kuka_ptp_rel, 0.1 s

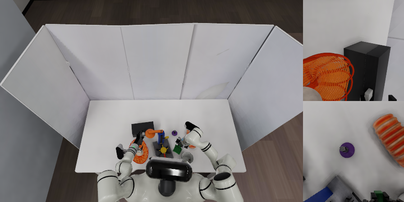R joints 32 112 -109 -100 -147 -100 256, 310 -124 90, 15 13 -98, -47 -86 -18, 13. L joints 25 -124 117 103 163 24 -270, 376 146 100, 80 -26 -54, 58 9 81, 45. Camera -84 42 1311, 52 3 -85, 2 -100 -2

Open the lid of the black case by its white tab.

R: PTP_REL {A1 1.66, A2 2.80, A3 1.64, A4 4.82, A5 -3.24, A6 -0.43, A7 7.20}
R: GRIP(0.0)
L: GRIP(44.2)
